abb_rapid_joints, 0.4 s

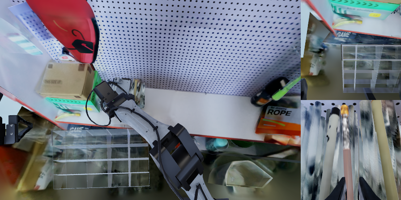R joints 41 130 106 -37 30 41, 469 65 83, 65 -9 -75, -14 -99 0, 16. L joints 34 84 103 -87 15 31, 266 358 297, 45 -1 -89, 0 -100 1, 98. Camera 108 -30 706, 48 -2 -88, -5 -100 0
T_ROB_R: MoveAbsJ [40.8,130.2,106.4,-36.5,29.8,40.7], vmax, fine, tool0;
T_ROB_R: g_MoveTo 15.8;
T_ROB_L: MoveAbsJ [34.4,83.8,103.4,-87.4,15.3,31.1], vmax, fine, tool0;
T_ROB_L: g_MoveTo 98.2;

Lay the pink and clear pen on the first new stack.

T_ROB_R: MoveAbsJ [39.9,122.0,105.4,-41.5,27.1,36.0], vmax, fine, tool0;
T_ROB_R: g_MoveTo 30.3;
